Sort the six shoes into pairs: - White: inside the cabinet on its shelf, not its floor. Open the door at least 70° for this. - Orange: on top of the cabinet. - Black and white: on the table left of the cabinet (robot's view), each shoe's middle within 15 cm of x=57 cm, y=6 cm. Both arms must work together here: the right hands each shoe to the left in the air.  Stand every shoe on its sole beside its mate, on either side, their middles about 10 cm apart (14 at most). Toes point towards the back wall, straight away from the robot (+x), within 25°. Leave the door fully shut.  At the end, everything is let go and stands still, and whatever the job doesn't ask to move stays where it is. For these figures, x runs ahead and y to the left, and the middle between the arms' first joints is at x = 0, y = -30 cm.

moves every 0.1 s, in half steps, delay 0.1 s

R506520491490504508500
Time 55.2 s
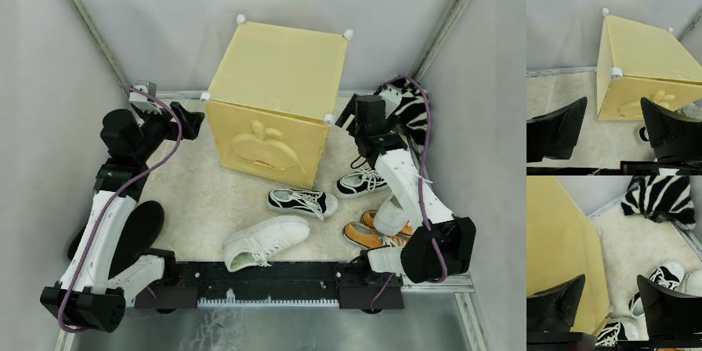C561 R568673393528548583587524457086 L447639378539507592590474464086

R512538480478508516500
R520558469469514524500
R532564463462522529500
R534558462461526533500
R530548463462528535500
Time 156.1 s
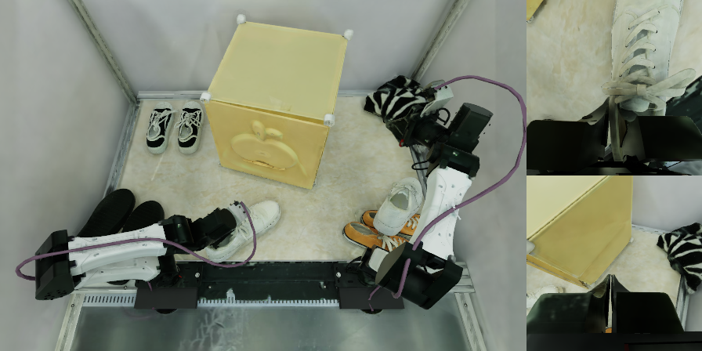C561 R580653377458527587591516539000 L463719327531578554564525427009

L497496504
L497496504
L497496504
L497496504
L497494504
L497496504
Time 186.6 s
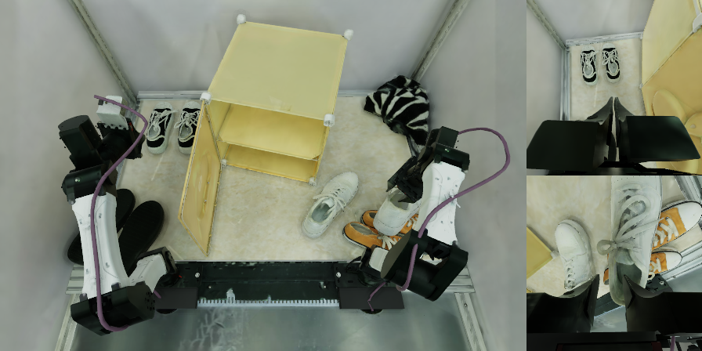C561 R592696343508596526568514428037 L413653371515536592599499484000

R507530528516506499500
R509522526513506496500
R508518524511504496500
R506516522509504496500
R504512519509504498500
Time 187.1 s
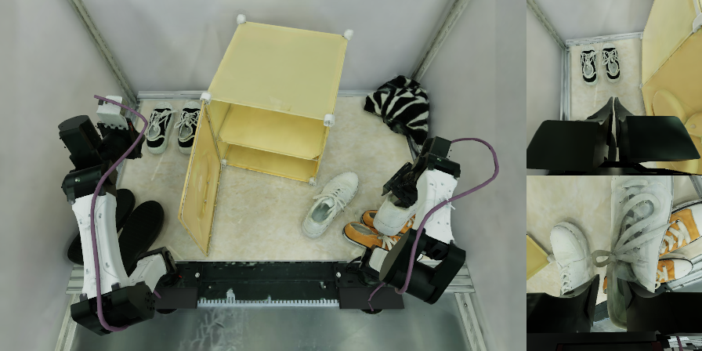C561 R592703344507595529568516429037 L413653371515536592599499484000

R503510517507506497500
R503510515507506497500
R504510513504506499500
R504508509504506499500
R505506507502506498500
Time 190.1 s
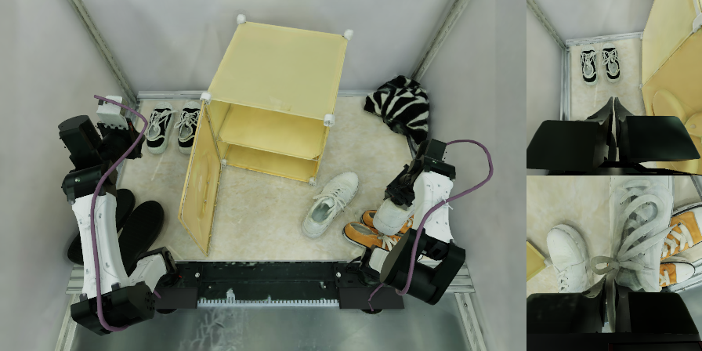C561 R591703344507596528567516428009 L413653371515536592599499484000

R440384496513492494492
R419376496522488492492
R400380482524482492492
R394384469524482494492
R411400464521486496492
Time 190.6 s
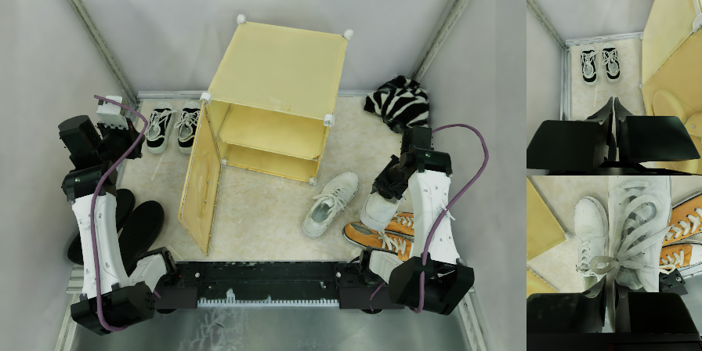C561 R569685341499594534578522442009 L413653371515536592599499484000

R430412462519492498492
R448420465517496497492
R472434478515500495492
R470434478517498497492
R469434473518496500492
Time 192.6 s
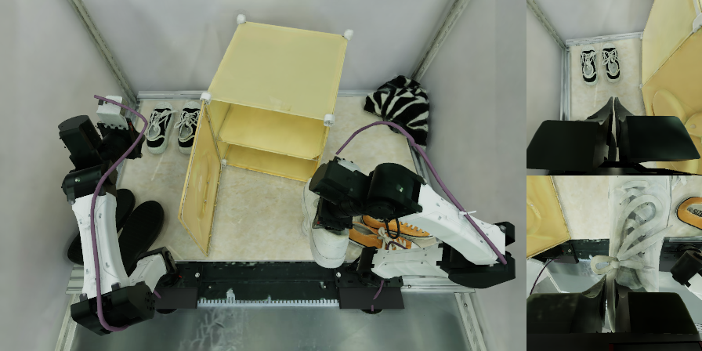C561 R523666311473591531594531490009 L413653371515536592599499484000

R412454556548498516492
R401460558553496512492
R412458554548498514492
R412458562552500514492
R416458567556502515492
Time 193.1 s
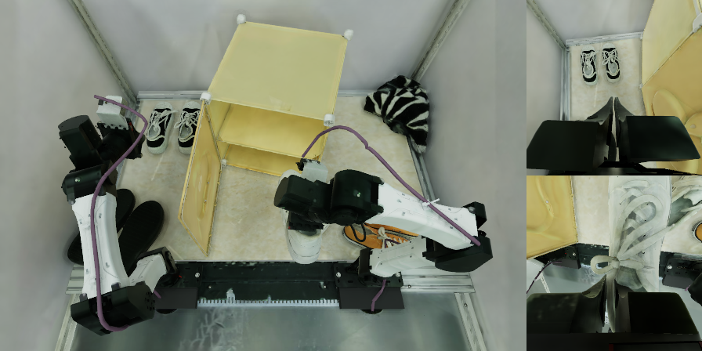C561 R509670313473588540596529501009 L413653371515536592599499484000

R410460572561500512492
R428456563553500512492
R434456565551502512492
R445452563551504512492
R449452561551504510492
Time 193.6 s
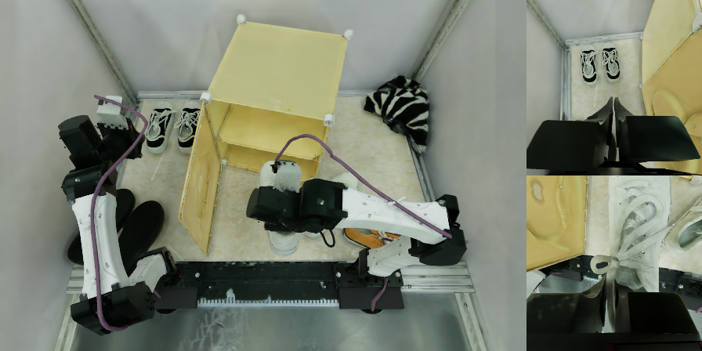C561 R497673318473581553596527508009 L413653371515536592599499484000

R450454557549502510492
R459450555545504511492
R468448551543504510492
R474448548539506510492
R477452544537504507492
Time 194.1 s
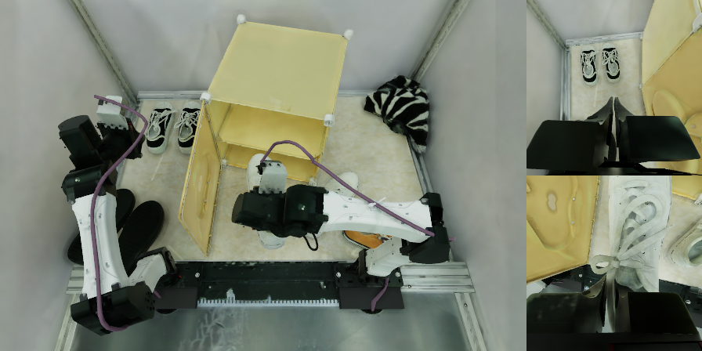C561 R490675321472575560596525513009 L413653371515536592599499484000

R479454543535504507492
R479452543535504507492
R486450538531506508492
R495450536527506507492
R498448532527506509492
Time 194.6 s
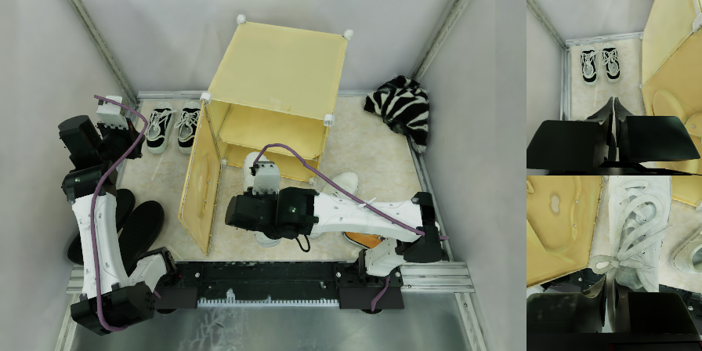C561 R488677322473574562596523514009 L413653371515536592599499484000

R500444533527506509492
R500444533527506509492
R500444533527506509492
R500444533527506509492
R500444533527506509492
R500446533527506509492
R500448531524508511492
R501454527520508510492
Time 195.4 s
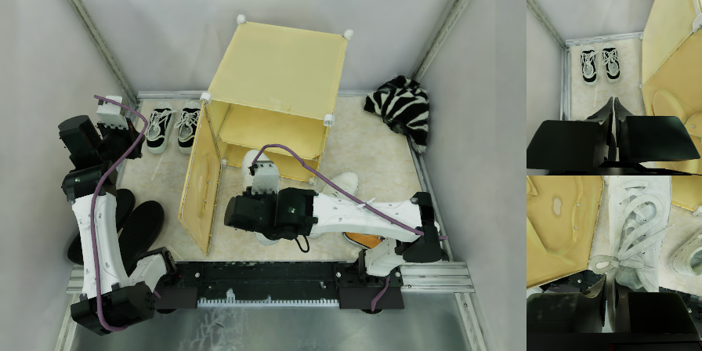C561 R487675324472571565596523516009 L413653371515536592599499484000

R504464523515508507492
R507474518511506504492
R508486512506504501492
R507498505
R504504501
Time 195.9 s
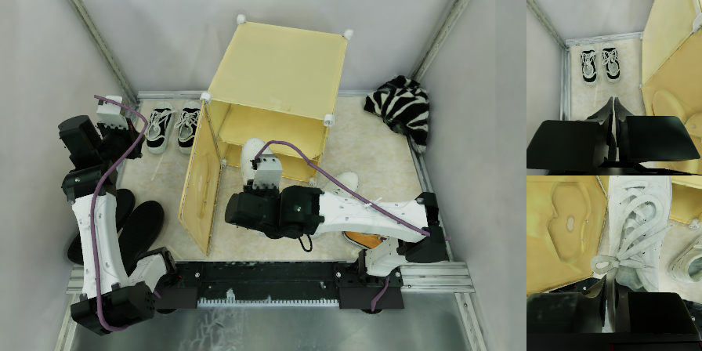C561 R487669326472565571595526515009 L413653371515536592599499484000

R502508500
R502508498
R502508498
R502508498
R502508498
R500508498
R500508498
R500508498
R497504518500500500492
R490500539500498502492
R485494566501502504492
R479490586502504509492
R473490576502502509492
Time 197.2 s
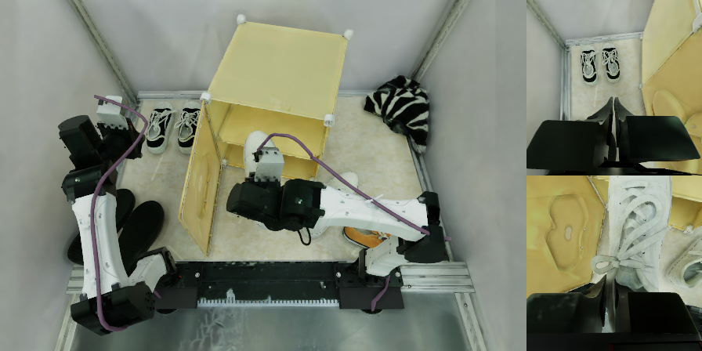C561 R489668335475563573596525511009 L413653371515536592599499484000

R463494576500500508492
R454496579498500508492
R454496579498502510492
R457496585498502510492
R459496586498502510492
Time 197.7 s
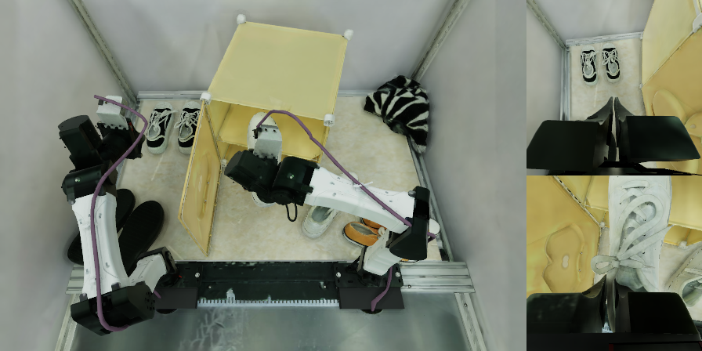C561 R487669352482563576597524504009 L413653371515536592599499484000

R460492578498500510492
R461492582500500512492
R461494584500500512492
R465494566500498512492
R463494572500498512492
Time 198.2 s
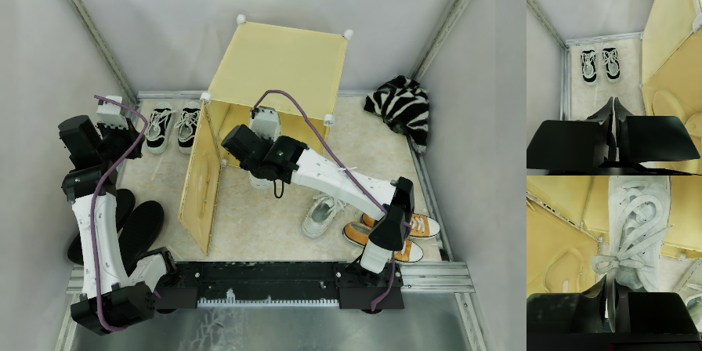C561 R486669366486563577597524498009 L413653371515536592599499484000

R467496567500496512492
R466492557500494512492
R468496557502494513492
R470496551502494513492
R466494546501494515492
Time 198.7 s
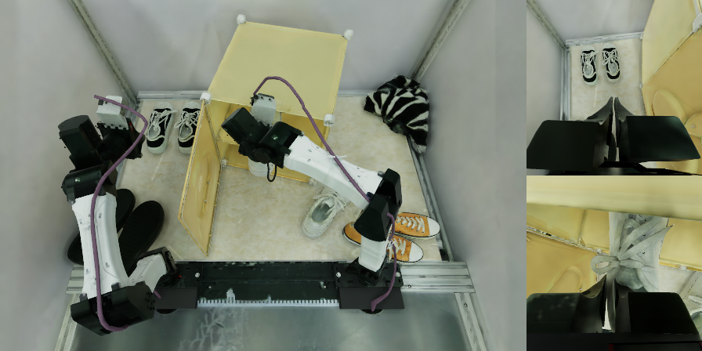C561 R486671376489563577597522496009 L413653371515536592599499484000

R468498541501494515492
R469502533500492512492
R471504525498492512492
R469504522498492512492
R472504517498492512492
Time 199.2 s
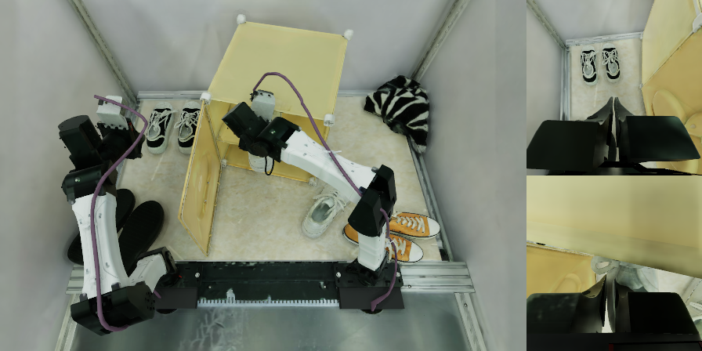C561 R486673380490564576597522495009 L413653371515536592599499484000

R475504511498492510492
R478504508498494510492
R480506506496494509492
R480506506496494509492
R480506506496494509492
R480506506496494509492
R480506506496494509492
R480506506498496508492
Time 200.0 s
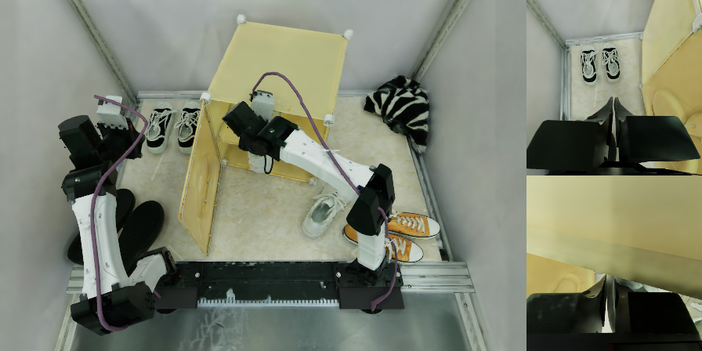C561 R485674380488566574597522495009 L413653371515536592599499484000

R482504507501496506492
R485500505501496506492
R491496502
R498496502
hold
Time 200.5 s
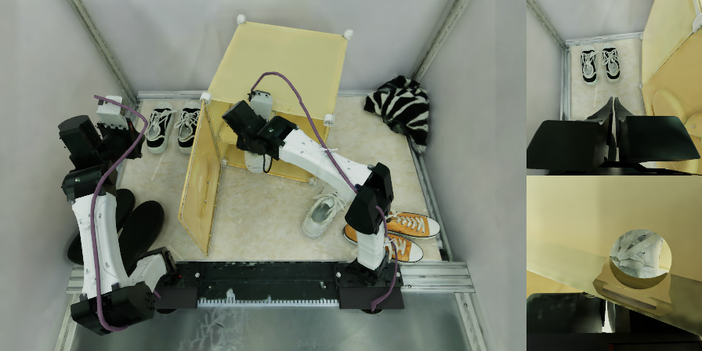C561 R483675381484566574597526497009 L413653371515536592599499484000

R504500501
R504500499
R504500499
R504500499
R504500499
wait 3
R502500498500502498520
R502500498500502498520
R502500498500502498518
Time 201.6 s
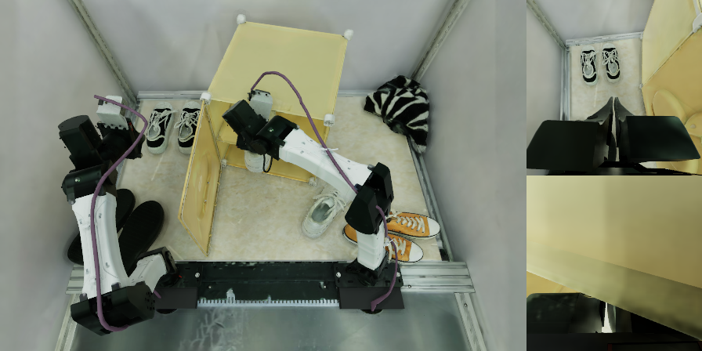C561 R482674382484564575596527497026 L413653371515536592599499484000

R504508491
R506510489494500497500
R504510489494500497500
R506510489494500497500
R506488491503502496500
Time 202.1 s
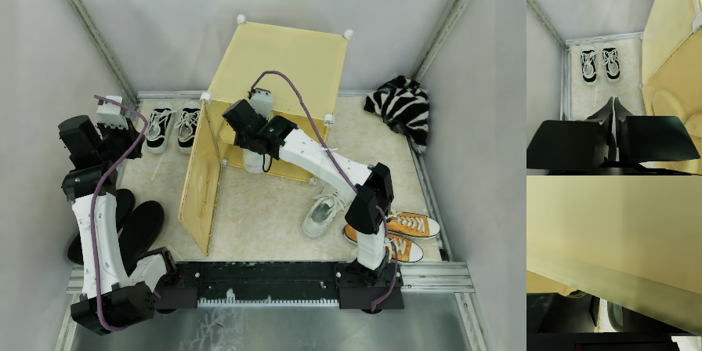C561 R483674382485564575596526497027 L413653371515536592599499484000

R505464495513504496500
R506436499523508496500
R504408503533510498500
R501390494543510498500
R506386489550512496500
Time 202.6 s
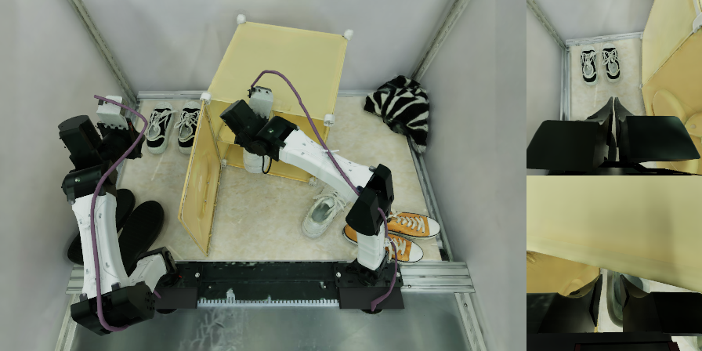C561 R484667382490557582597523496027 L413653371515536592599499484000

R510398471555512490500
R512418458558514487500
R514458438552516482500
R510480429550516483500
R508490440541516488500
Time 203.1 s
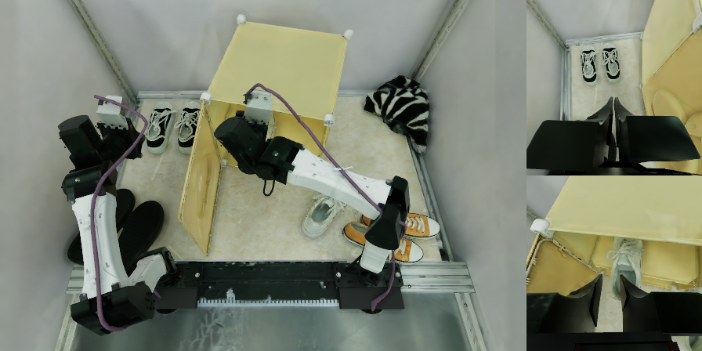C561 R485655370497527596599515499027 L413653371515536592599499484000

R507502442536514493540
R509510443535514497540
R510522441531512496540
R506540450529510498520
R507550465527510499515
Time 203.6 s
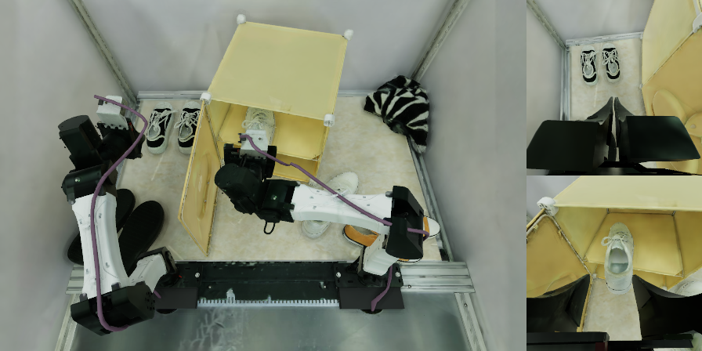C561 R487662358502509600600508497082 L413653371515536592599499484000

R511564474523508498506
R511564488521506498500
R503558496517502497500
R499560504515500495500
R499556506512498492500
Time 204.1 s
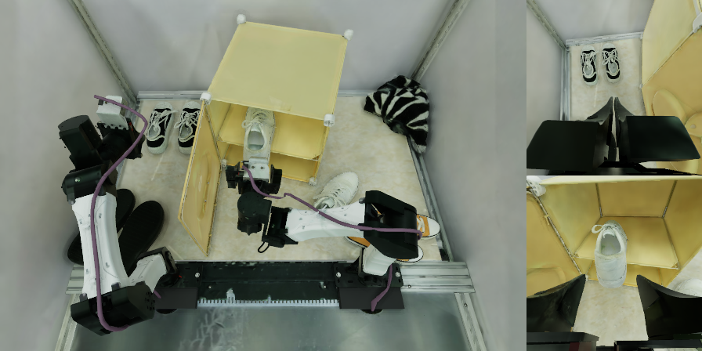C561 R490673357507498600600504493084 L413653371515536592599499484000

R499540506511496494500
R496532507509496496500
R495530507507494493500
R493534507506494489500
R492538509505492487500
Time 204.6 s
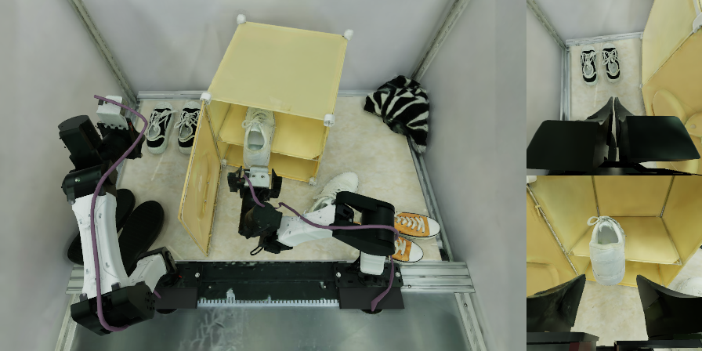C561 R491676357509495600599505492084 L413653371515536592599499484000

R490540510505492485500
R490540510503492484500
R488536510503492484500
R489530506501492486500
R489526506503492486500
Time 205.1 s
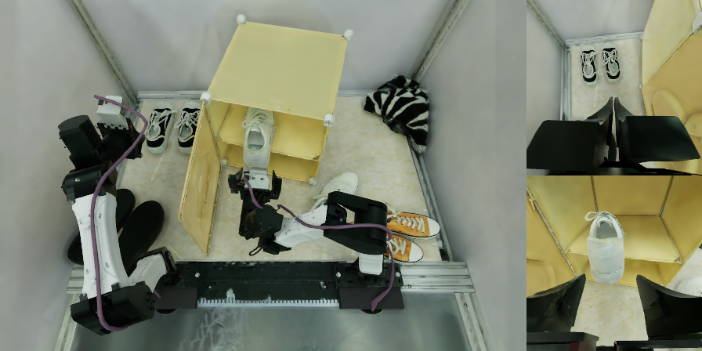C561 R491679357509495599600504491084 L413653371515536592599499484000

R489526506503492486500
R489526506503492486500
R489528506501492486500
R489524506502492488500
R491514504502492492500
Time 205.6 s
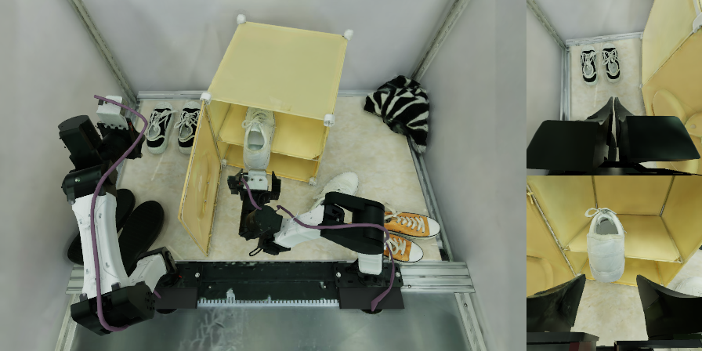C561 R491681357508495600600500492084 L413653371515536592599499484000

R491506502501494496500
R494500501
hold
hold
R502496500
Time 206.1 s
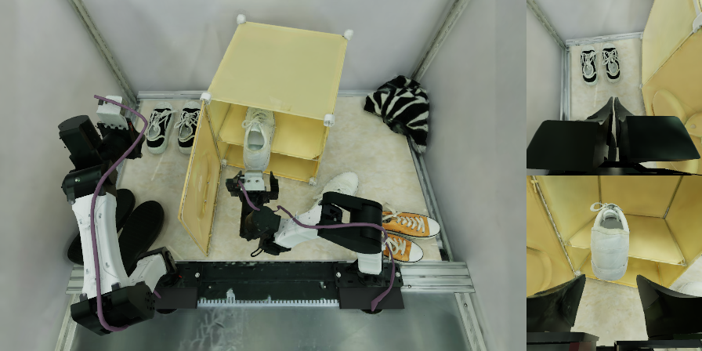C561 R489683358505494600600496495084 L413653371515536592599499484000

R502494498
R502494500
R502492498
R502494498
R504492499
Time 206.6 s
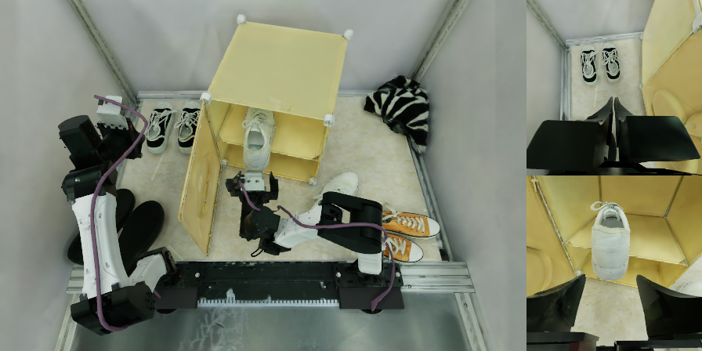C561 R489683358505494600600497495084 L413653371515536592599499484000

R504492499
R498498512502504500500
R493504525500506500500
R490506543
R483510558
R481516564
R479518565
R481518557499496496500
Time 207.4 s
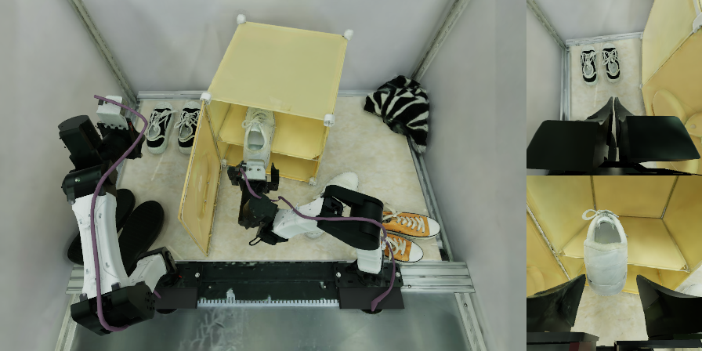C561 R491682368510494599599499490084 L413653371515536592599499484000

R480516551501494496500
R479514537500494498500
R480514527
R480512519498496498487
R481508515500496498487
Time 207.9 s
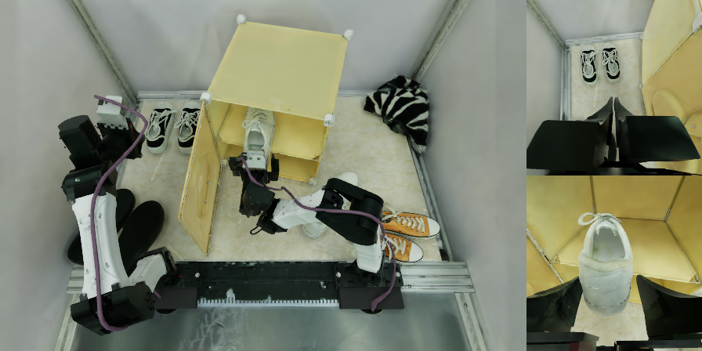C561 R491683374509494599600498491082 L413653371515536592599499484000

R483506523500498498490
R489506535
R494502554504502499500
R497498569506502499500
R499498577508502500500
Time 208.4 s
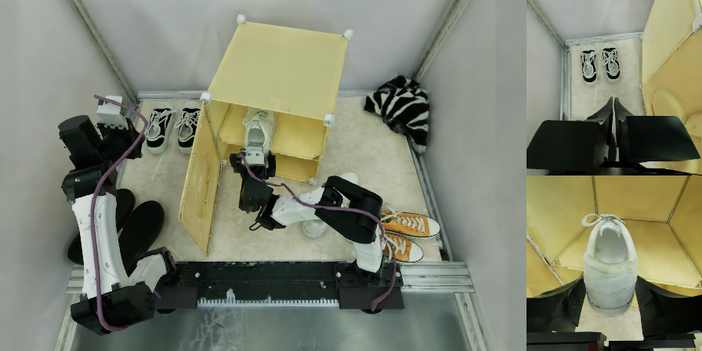C561 R490683379509493599600498491074 L413653371515536592599499484000

R501498580510504500500
R501500578511504498500
R501502569511504498500
R499502555509502498500
R499504547507500497500
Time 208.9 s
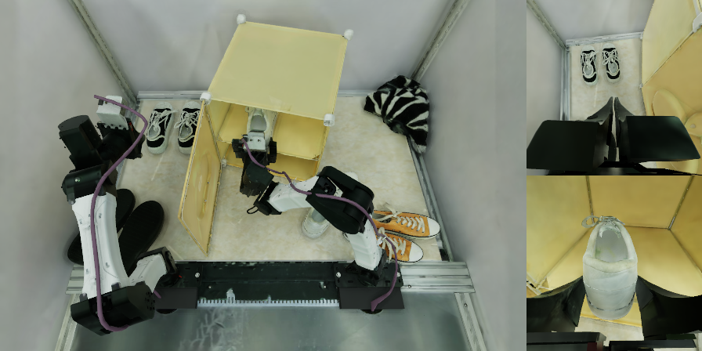C561 R492683391512489599599499488074 L413653371515536592599499484000

R498506542
R496506540
R497508536
R496510532
R494514529
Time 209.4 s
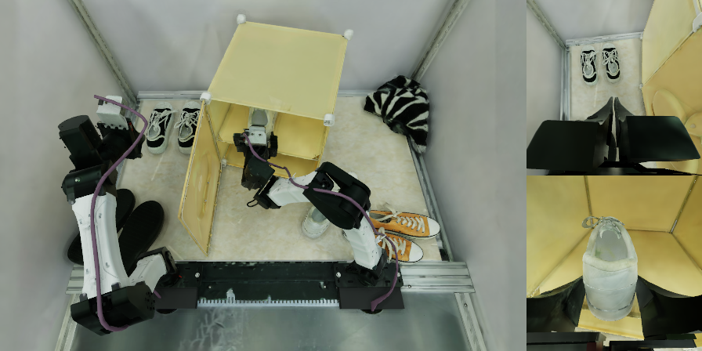C561 R492683396511488599599499488075 L413653371515536592599499484000

R494516531500502498500
R494518529
R497516524
R498514518500502498500
R499514516
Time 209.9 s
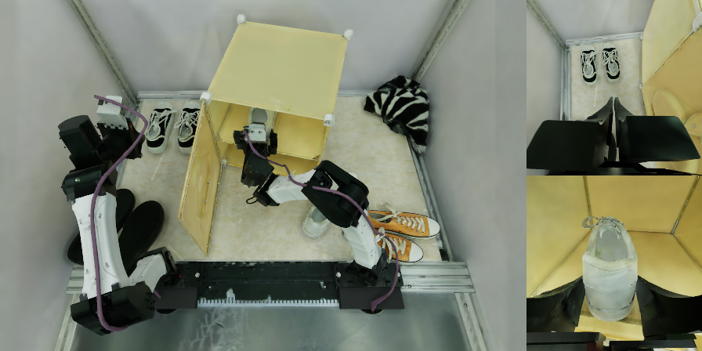C561 R492683398512487598599499488075 L413653371515536592599499484000

R499514516
R499514516
R499514516
R499514514
R500512510
R501512504
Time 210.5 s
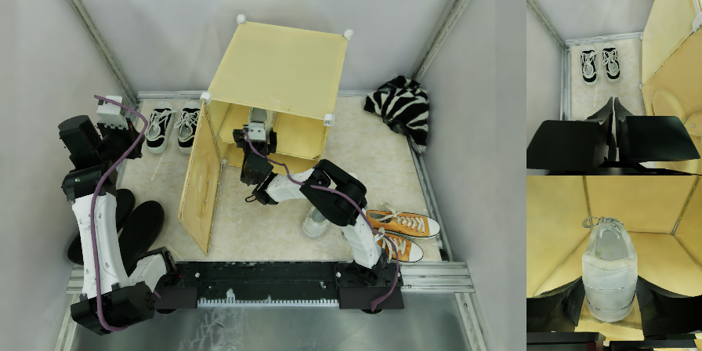C561 R492683400513486598599500487075 L413653371515536592599499484000

R502512502
R502512502
R502512502
R500512500
R500512500
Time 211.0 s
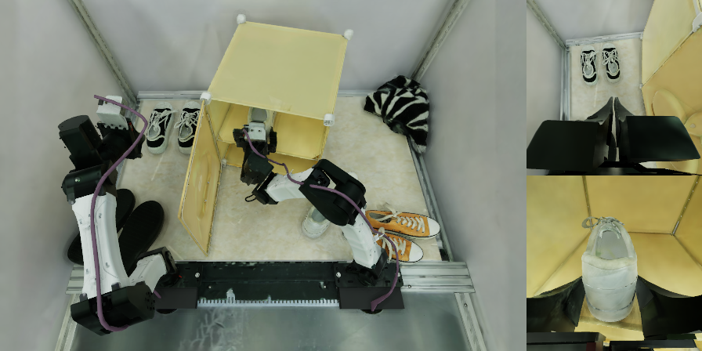C561 R492683400513486598599500487075 L413653371515536592599499484000

R502510500
R502510500
R500510500
R500510500
R500510500
R500510500
R504508493496502497511
R505504487496504497511
R505500464496504499509
R505498444496506501500
R500496414493506503500
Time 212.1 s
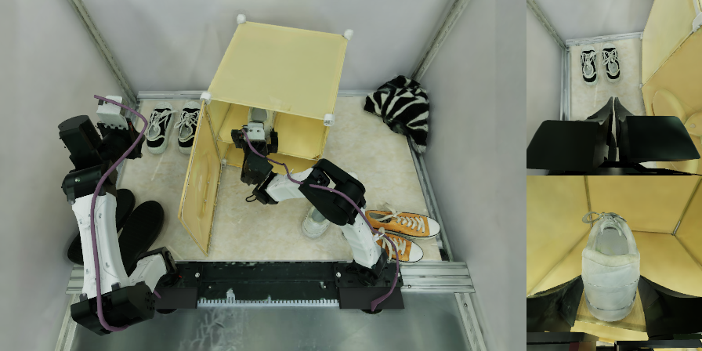C561 R492686400512488599599496488085 L413653371515536592599499484000

R498486394493506507500
R495470391494506509500
R500470386490504510500
R508472385487502514500
R516472397489502514500
